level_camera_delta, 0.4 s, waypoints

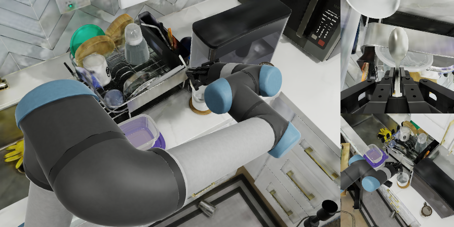R 68 696 629, -60 54 59, -66 8 -75, 7. Camera 1144, 0 83 56, 100 0 0

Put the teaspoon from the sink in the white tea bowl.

R544511521508498509493
